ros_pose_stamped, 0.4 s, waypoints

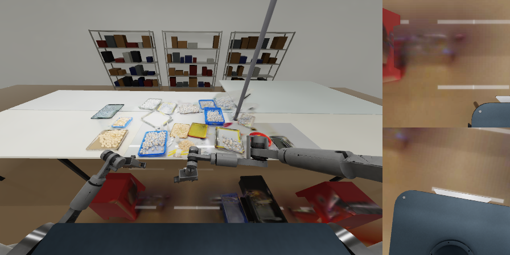R 390 37 94, 23 13 -96, 16 -98 -10, 81. L 469 371 136, 38 0 -93, 0 -100 0, 81. Base. Head 0 39. Camera 56 2 832, 78 -1 -63, 0 -100 1
right_pose: {position: {x: 0.3901, y: 0.0373, z: 0.0945}, orientation: {x: -0.988, y: -0.073, z: -0.119, w: 0.058}}
right_gripper: {position: 0.0806}
left_pose: {position: {x: 0.4685, y: 0.3708, z: 0.1364}, orientation: {x: 0.981, y: 0.002, z: 0.193, w: 0.001}}
left_gripper: {position: 0.0806}
base: {forward: 0.0000, left: 0.0000, turn_left: 0.000}
head: {pan: 0.000, tilt: 0.685}

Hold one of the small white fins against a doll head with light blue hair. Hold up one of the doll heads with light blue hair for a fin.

left_pose: {position: {x: 0.4687, y: 0.3708, z: 0.1366}, orientation: {x: 0.981, y: 0.002, z: 0.193, w: 0.001}}
base: {forward: 0.0196, left: -0.0036, turn_left: 0.000}
